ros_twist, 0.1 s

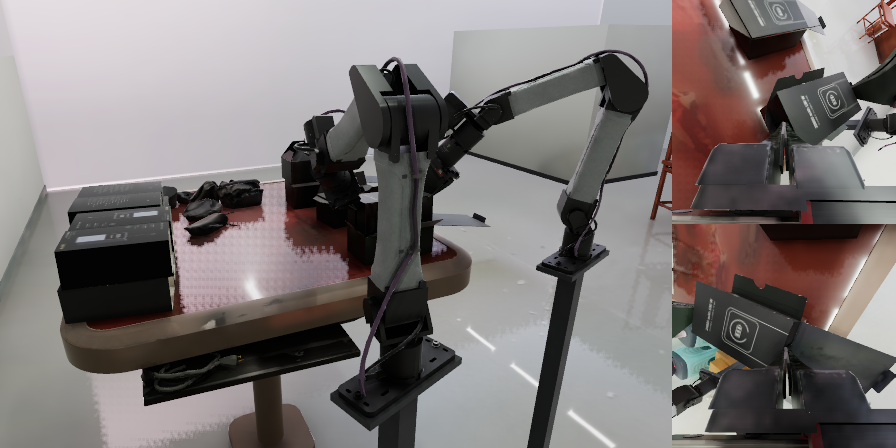R 294 -112 129, 57 31 -76, 4 -93 -36, 0. L 351 72 135, 46 -75 -48, -62 -66 43, 0. Camera -371 769 469, 70 -62 -36, -67 -74 -1

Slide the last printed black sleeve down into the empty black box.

right_twist: {linear: {x: 0.002, y: 0.003, z: -0.002}, angular: {x: 0.00, y: 0.00, z: 0.00}}
right_gripper: {position: 0.000}
left_twist: {linear: {x: -0.006, y: 0.002, z: -0.005}, angular: {x: 0.00, y: 0.00, z: 0.00}}
left_gripper: {position: 0.000}
